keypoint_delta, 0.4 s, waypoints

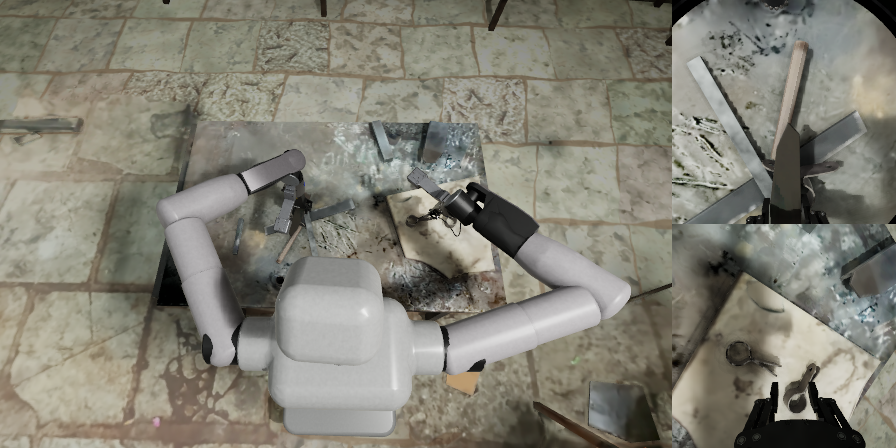R 307 1008 479, 4 90 42, 71 -33 62, 33. L -137 1086 506, -1 100 -1, -97 -1 25, 36. Camera 1134, -1 92 38, 100 1 0

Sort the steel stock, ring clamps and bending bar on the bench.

R500500500497502498503499503 L500466502515500497484499505
